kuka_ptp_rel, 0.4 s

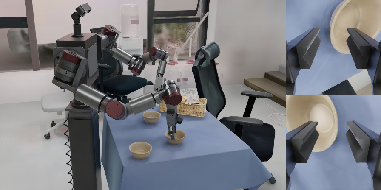R joints 157 -61 -105 -48 55 103 25, 519 -257 81, 7 40 -91, -15 -90 -41, 37. L joints 29 81 -47 -71 -71 94 -68, 377 132 79, -18 -43 -88, 16 -90 41, 36. Camera 517 -1773 857, -10 93 -34, 99 11 0

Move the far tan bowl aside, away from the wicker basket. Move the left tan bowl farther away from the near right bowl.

R: PTP_REL {A1 -2.56, A2 -3.60, A3 3.03, A4 3.59, A5 -4.79, A6 -4.23, A7 -3.04}
R: GRIP(36.0)
L: PTP_REL {A1 2.76, A2 2.30, A3 1.97, A4 2.36, A5 2.50, A6 -4.22, A7 1.38}
L: GRIP(36.1)
